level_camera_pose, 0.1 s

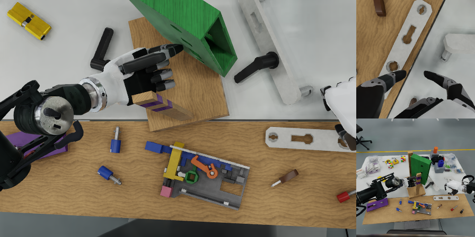R 99 783 64, -17 98 -5, -41 -2 91, 27, tips -3 112 204, -4 159 210, -13 120 143, -34 125 144, -52 130 146. L -141 704 180, 92 0 39, -16 92 37, 0, tips 11 126 201, 12 147 205, 20 119 144, 41 125 145, 59 131 146. Camera 859, -21 97 8, 98 21 0
R525696266483598495459498591027t500500500i500500500m500500500r500500500l500500500 L465676295592500539484592537000t500500500i500500500m500500500r500500500l500500500

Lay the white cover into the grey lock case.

R533696269483598497467498595027
